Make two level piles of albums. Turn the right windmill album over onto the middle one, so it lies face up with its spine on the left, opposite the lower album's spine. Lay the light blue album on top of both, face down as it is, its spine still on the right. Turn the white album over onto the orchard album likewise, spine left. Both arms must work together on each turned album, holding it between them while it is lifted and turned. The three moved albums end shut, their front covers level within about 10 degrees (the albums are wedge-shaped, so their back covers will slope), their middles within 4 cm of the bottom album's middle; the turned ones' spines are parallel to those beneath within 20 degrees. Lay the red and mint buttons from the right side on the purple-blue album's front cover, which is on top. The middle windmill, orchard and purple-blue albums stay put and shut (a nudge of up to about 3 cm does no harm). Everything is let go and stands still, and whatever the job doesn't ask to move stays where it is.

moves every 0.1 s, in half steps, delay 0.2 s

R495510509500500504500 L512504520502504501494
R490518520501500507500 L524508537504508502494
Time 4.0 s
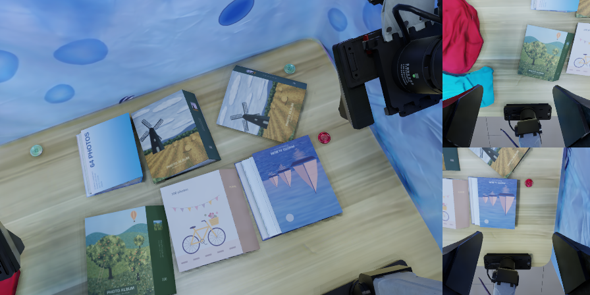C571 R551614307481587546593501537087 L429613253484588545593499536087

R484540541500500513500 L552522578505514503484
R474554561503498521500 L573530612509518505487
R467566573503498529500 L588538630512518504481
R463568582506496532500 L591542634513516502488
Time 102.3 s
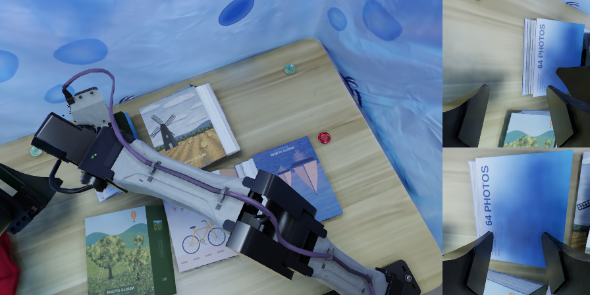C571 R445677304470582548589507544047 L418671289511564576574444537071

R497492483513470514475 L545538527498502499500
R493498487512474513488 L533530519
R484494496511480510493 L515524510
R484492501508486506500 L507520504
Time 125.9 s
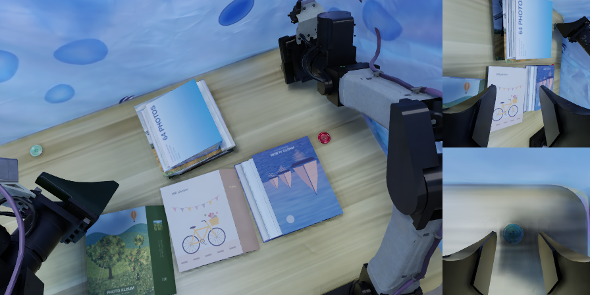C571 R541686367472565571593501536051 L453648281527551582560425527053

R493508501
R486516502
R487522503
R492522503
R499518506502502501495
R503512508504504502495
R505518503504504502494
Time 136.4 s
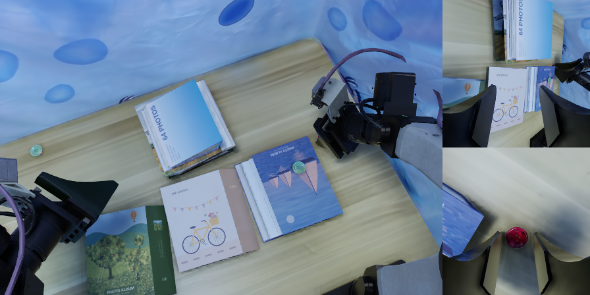C571 R554690322448576539561501579036 L453648281527551582561425526053

R509536473487504495489
R509534473486504493487
R509534473484504492487
R508524479485504490487
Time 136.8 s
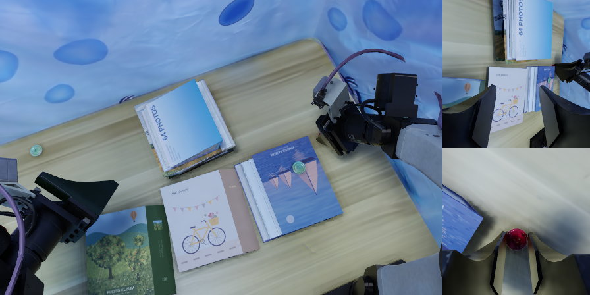C571 R554690323446574540561501580026 L453648281527551582561425526053

R507512486488504489490
R508496488488504489490
R508482493488506487490
R510460494490506488490
R506440496493504492490
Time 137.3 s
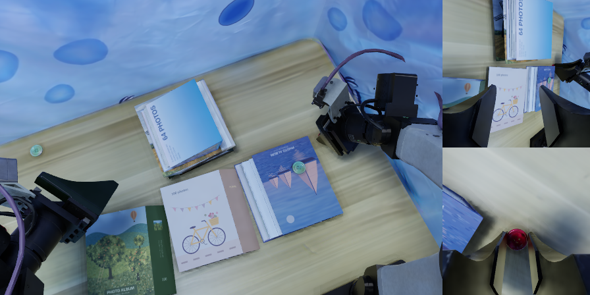C571 R554690322448576539561501579026 L453648281527551582561425526053

R507442499496504494490
R504450505501504494490
R504468502501504494490
R504476500498504495490
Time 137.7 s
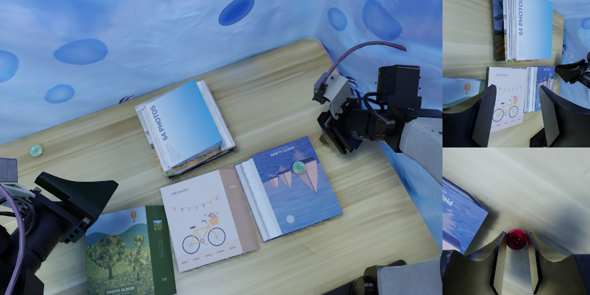C571 R554686321449578537561503579026 L453648281527551582561425526053

R503476504501504494490
R504474506501502494490
R503474508
R503480508
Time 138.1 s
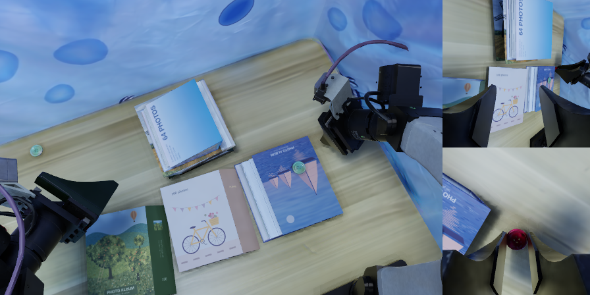C571 R555685320450579536561504579026 L453648281527551582561425526053

R502492501
hold
hold
hold
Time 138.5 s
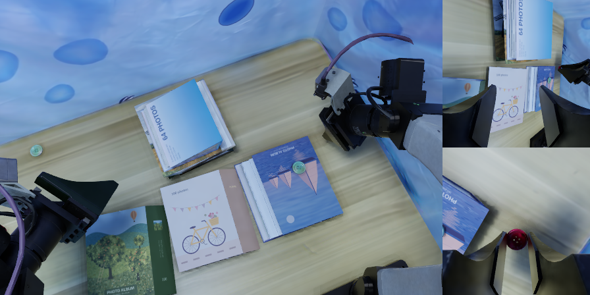C571 R555682321452579537562501578026 L453648281527551582561425526053

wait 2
R493486487
R489470474
R470444435
R455430399501502503490
R437454364499502502490
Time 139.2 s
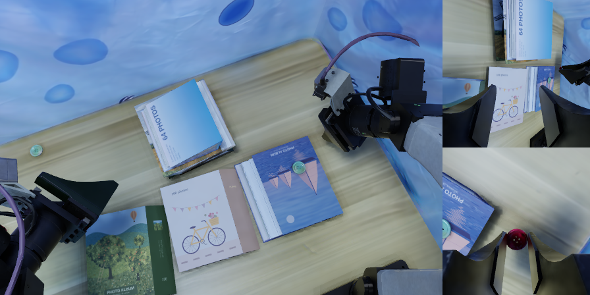C571 R553677320452579539562499579026 L453648281527551582561425526053

R429486349496504503490
R449546357484506501490
R477586374477510497490
R501594424478514495490
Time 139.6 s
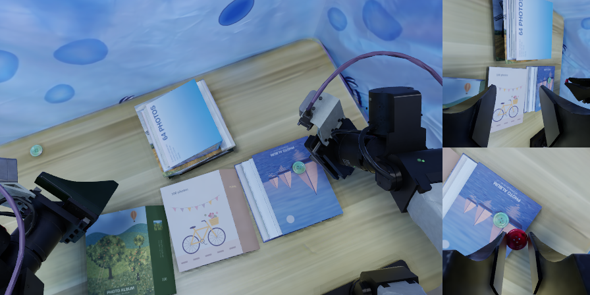C571 R542667302448575542558494581026 L453648281527551582561425526053

R510582467487514495490
R505548503498510499490
R502534514504506500490
R500528513504504500509
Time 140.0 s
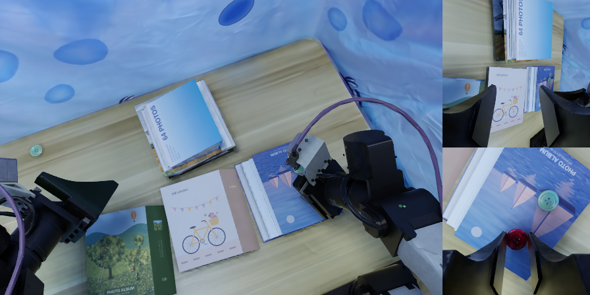C571 R540678288451580535561502579026 L453648281527551582561425526053

R502526510
R502520505500502500516
R503516504500502500516
R504504502500502500515
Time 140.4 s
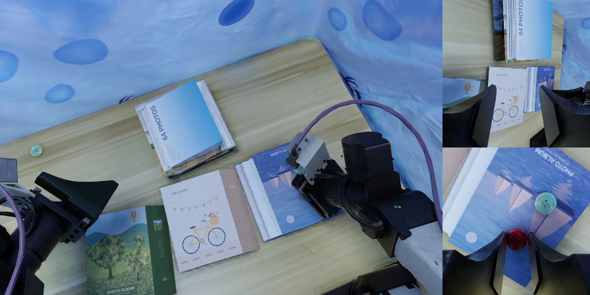C571 R540680289451579537562501578031 L453648281527551582561425526053

R504494502500502500505
R504476502500500500509
R503460504500500500506
R502450505502500501510
